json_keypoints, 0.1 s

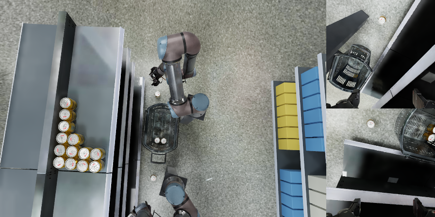R 400 -440 -445, 42 33 -85, -47 88 10, 87. L 188 501 -403, 29 -51 -81, 77 63 -12, 88. Camera 155 28 1300, 5 -15 -99, -96 -29 0
{"right": {"points": [349.5, -478.9, -343.7, 425.0, -486.7, -451.0, 374.5, -392.9, -440.0]}, "left": {"points": [153.3, 561.4, -305.6, 228.9, 534.6, -409.8, 146.4, 466.8, -396.7]}}

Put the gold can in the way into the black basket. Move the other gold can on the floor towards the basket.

{"right": {"points": [341.2, -485.8, -467.9, 420.6, -492.3, -572.4, 368.0, -399.4, -563.3]}, "left": {"points": [106.5, 558.7, -425.3, 188.7, 531.7, -524.4, 104.8, 464.7, -517.3]}}
